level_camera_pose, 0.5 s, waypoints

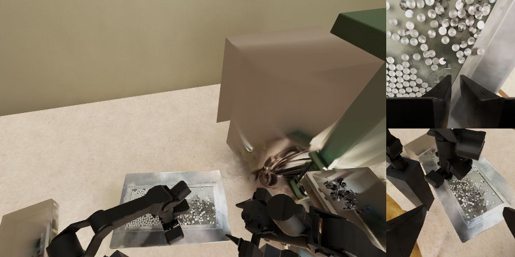R 109 570 160, -68 66 33, 44 1 90, 86. L -110 815 228, 1 100 1, 42 0 -91, 9. Camera 847, -1 74 67, 100 2 0
R527643290432566533544501590086 L473704307501600501542500409009

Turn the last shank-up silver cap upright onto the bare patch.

L476707306463593492525501403000
